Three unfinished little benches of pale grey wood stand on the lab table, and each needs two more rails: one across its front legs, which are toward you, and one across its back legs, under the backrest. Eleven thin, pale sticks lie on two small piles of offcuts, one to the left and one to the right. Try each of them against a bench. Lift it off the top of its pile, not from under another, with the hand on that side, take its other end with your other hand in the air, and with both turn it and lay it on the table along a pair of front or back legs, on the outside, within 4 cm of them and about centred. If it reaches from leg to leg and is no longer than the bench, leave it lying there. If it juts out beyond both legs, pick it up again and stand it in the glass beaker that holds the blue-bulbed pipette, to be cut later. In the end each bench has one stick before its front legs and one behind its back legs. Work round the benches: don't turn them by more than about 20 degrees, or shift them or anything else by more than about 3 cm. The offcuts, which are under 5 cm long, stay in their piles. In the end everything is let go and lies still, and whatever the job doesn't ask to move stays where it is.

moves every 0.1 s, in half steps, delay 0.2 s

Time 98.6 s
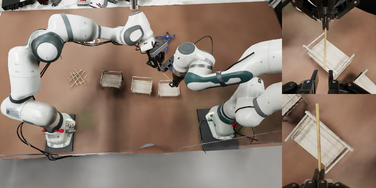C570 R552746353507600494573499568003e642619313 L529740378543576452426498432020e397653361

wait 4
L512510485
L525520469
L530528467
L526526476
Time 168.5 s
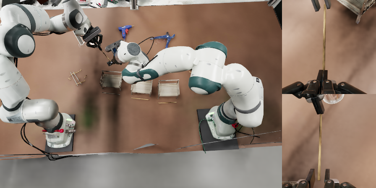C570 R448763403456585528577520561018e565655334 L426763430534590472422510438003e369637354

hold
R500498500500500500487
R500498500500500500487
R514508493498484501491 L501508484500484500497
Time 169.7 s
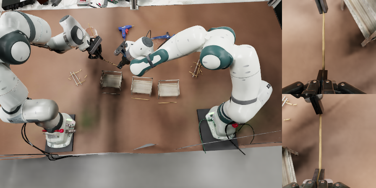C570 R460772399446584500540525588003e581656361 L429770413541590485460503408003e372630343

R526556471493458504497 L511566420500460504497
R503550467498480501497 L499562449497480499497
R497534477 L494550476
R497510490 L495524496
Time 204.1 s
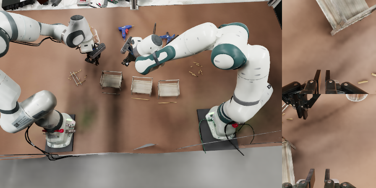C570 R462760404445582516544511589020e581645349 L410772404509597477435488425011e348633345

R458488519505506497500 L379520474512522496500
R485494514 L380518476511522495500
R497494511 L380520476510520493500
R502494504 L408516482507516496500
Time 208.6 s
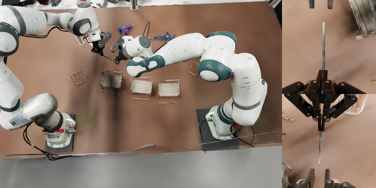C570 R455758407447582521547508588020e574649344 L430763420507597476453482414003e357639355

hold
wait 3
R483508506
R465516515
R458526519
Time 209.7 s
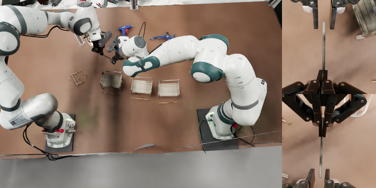C570 R448763410447582521547508588017e569656346 L429763420506597476453481414003e357639356

hold
R499502503502500499487
R498502501502500499487
R512512489495490503491 L512510483495490503497
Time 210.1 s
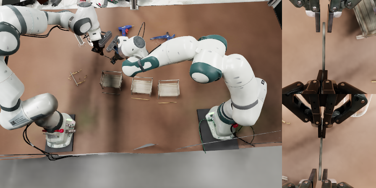C570 R448763410447582521547508588009e569657347 L429763420506597476453481414003e357640356

R527522477488482506500 L523522466487482505497
R551538467478470509500 L545536443477470507497
R537524476484478508500 L532522461485480505497
R541530470479474511497 L536528452481476507497
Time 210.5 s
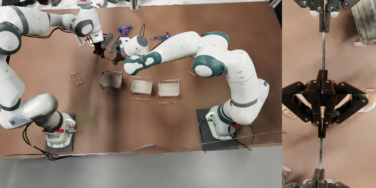C570 R453768406443582507536517592003e575657356 L433768413507594468466471410003e359642359

R537546454476470510497 L534544431475468508497
R553568441471464508497 L549568415471466504497
R533562459484478504497 L531562442485478501497
R504548464495492503497 L502550456494492501497
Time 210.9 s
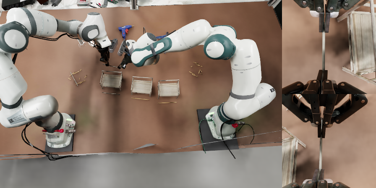C570 R463779396440577478512537592003e587663372 L443779398512588453489454412003e361647364

R493528477 L492528475
R499518489 L498518487
R503504501 L502506499
hold
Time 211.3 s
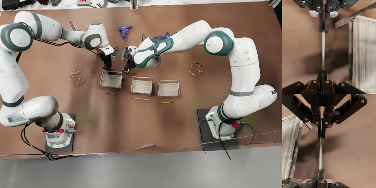C570 R463785392440576476510537592003e590668377 L442784394512587452490453412003e362651367

hold
hold
R500500500500500500514 L499500498500500500514
R500498500500500500508 L499500498500500500508
R499488507500500500506 L497484508500500500507
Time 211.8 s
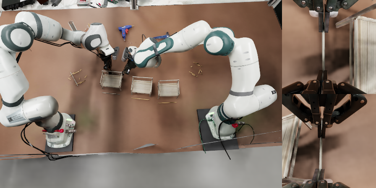C570 R463785391440576476510538592005e590667377 L442785394512587452490453412004e362651367

R501480511 L495468521
R510458520501506493500 L469436527504506495500
R520442526503514487500 L447418529507512492500
R537436510505528475500 L407426516510520484500
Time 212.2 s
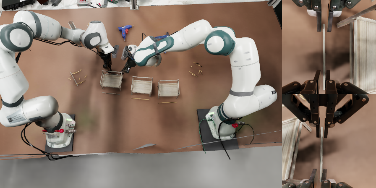C570 R464778396441578478514537592011e590660371 L439777398512588454487456411011e358646362

R548444493503540467500 L386446502511530478500
R558450486501548459500 L372476496513532473500
R558448486498552456500 L372488500515534472500
R560452494493550456509 L376496498511536470500
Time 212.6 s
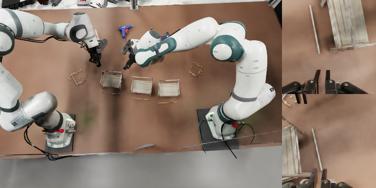C570 R472767395453588492544531585011e588646358 L417768401516590459465466413011e349637351

R555454494491550460509 L377496500509536469500
R544464498490538471506 L374504504507538470500e435508470
R530472498492526479500 L377514502502538470500e430526486
R514490502495514491500 L388536501499536471500
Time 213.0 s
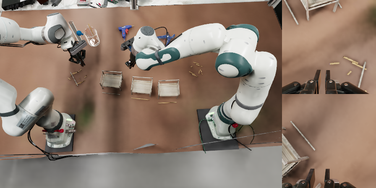C570 R484757393479598497578519560020e587636341 L386769401525588460433486427011e333637342

R504496503 L390552504497536472500
L420552505498528479500
L445538506497518486500
L478512505500510496500
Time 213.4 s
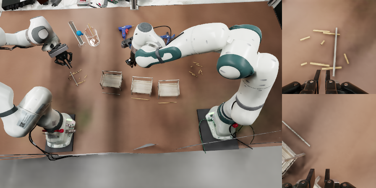C570 R485756393481598497580518557020e587635340 L367778401531582453418499443011e322644342

L493500504
L503496501
hold
hold
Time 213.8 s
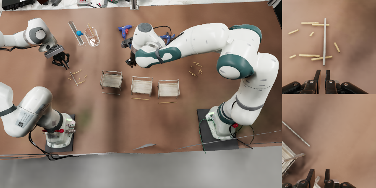C570 R485756393481598497580517557020e587635340 L365780401531582451415500447011e318649344

hold
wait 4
L512506483
L523514466
L526524462
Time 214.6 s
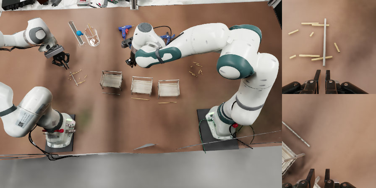C570 R485756393481598497580517557020e587635340 L365780400531582451415500447011e318649344

L519526472
L507520487
L504514495
L501508502
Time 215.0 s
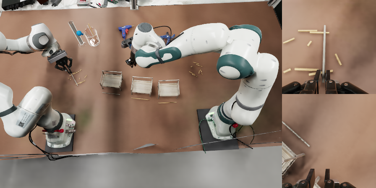C570 R485756393481598497580517557020e587635340 L369784394531582451415500447011e318648343

L501506502
L499506503500500500488
L501504502500500500488
L501492502500500500491
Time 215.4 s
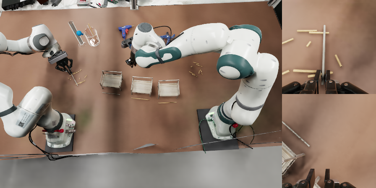C570 R485756393481598497580517557020e587635340 L369785393531582451415500447009e318648343

L501480502
L500444500
L499414498
L521396503
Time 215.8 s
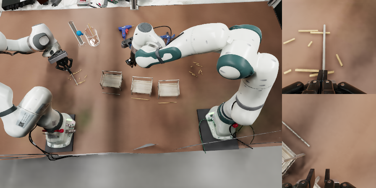C570 R485756393481598497580517557020e587635340 L370781394531582452415500447003e320645341

L546396506498500501497
L579408514496498502497
L589416520
L605440525496498502497
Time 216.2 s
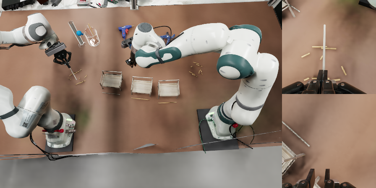C570 R485756393481598497580517557020e587635340 L378760397530582451416499446003e327637337

L609458525
L619480527497498504497
L618494530
L620502533496498502497
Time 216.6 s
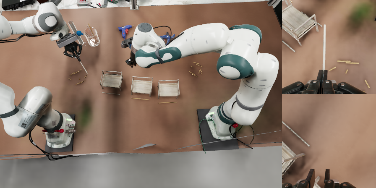C570 R485756393481598497580517557020e587635340 L402750402529582451416496445003e335637342

L618502534
L617502535497498504497
L616504533497496504497
L616516533497498504497
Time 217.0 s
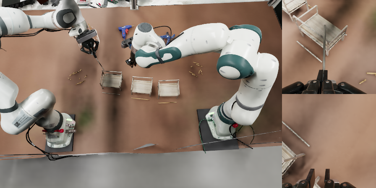C570 R485756393481598497580517557020e587635340 L428751408528582450417494444003e343644356

L614526534497498504497
L609538534
L606542531497498504497
L578538525
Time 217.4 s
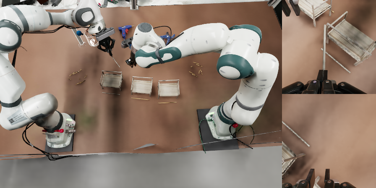C570 R485756393481598497580517557020e587635340 L456757415527582449419491442003e357656369

L555530519
L517510512
L500498504
L496496500
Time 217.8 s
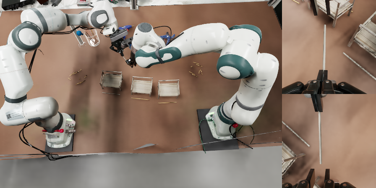C570 R485756393481598497580517557020e587635340 L466763418527582449419490442003e366664375

L497496499
L499496498
hold
hold
hold
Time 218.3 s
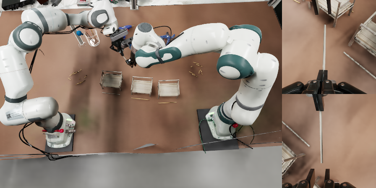C570 R485756393481598497580517557020e587636340 L466762418527582449419490442003e366664375

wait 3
R488516513
R476532523
R471546526
R475544522
R487524509500498500493
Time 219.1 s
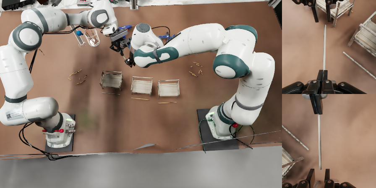C570 R481763397481598497581517557020e583639343 L465762418527582449419490442003e366664375

R493512504500498500493
R497504499
hold
R498502501500500500487
